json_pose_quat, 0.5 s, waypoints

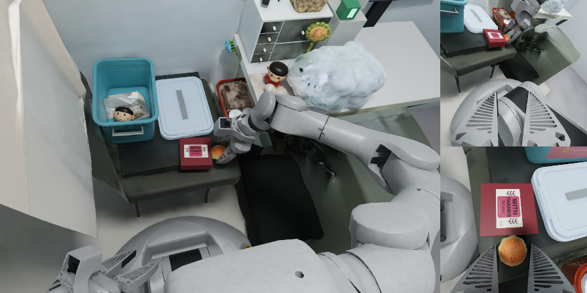R 465 -191 23, 13 28 -95, 97 -23 7, 65. L 147 107 191, 31 -65 -69, -59 -70 40, 61. Camera 37 58 982, 41 -23 -88, -25 -96 14
{"right": {"position": [0.465, -0.191, 0.023], "rotation": [0.067, -0.772, -0.616, -0.139], "gripper": 0.065}, "left": {"position": [0.147, 0.107, 0.191], "rotation": [0.295, 0.886, -0.247, 0.258], "gripper": 0.061}}

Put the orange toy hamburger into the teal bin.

{"right": {"position": [0.464, -0.190, 0.022], "rotation": [0.068, -0.772, -0.617, -0.139], "gripper": 0.042}, "left": {"rotation": [0.294, 0.886, -0.247, 0.259]}}
